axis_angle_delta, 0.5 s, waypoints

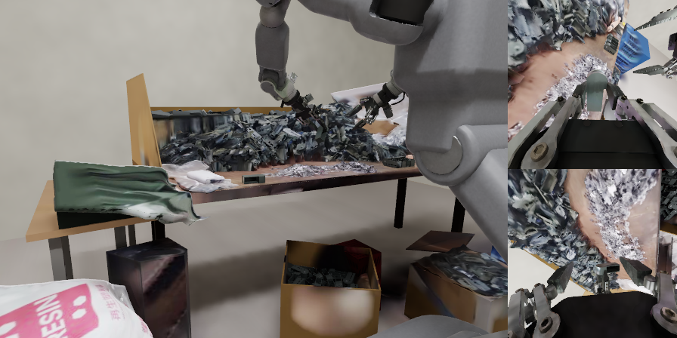R 478 -103 199, 70 32 -64, -71 41 -57, 88. L 532 1 172, -4 -75 -66, -88 -29 38, 34. Camera -499 775 262, 89 -41 -20, -42 -91 0

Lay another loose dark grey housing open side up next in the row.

right position: 0.8 3.9 -1.0; rotation: 0.81 -0.58 -0.01 4.6; gripper: 8.8
left position: 0.4 -4.5 0.2; rotation: -0.36 0.74 0.57 15.4; gripper: 0.0
